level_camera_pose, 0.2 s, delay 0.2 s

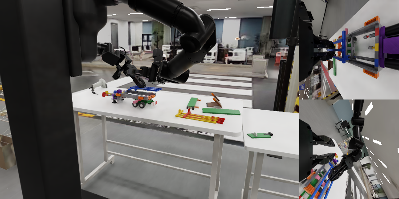R -104 186 1202, -70 12 71, 69 39 61, 26. L -42 285 1331, 63 70 -33, 46 2 89, 10. Camera 412, 0 27 96, 100 0 0
R474547551430512571569539561026 L489571583563570467546502589010

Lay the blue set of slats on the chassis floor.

R474547551431512571569539561027 L490575583562571467547500589000
